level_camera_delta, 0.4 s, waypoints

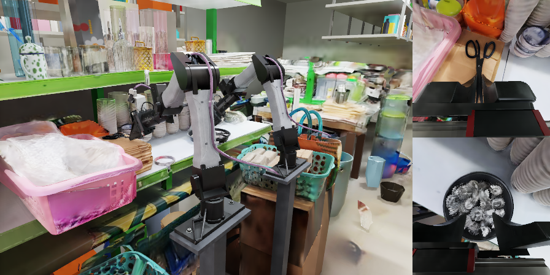R 30 352 1378, -70 69 17, 20 -4 98, 67. L -287 306 1012, -86 39 32, 35 1 94, 13. Camera 434, 0 29 96, 100 0 0

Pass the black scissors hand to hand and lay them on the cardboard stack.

R500500500500500500491 L499499498500499501519
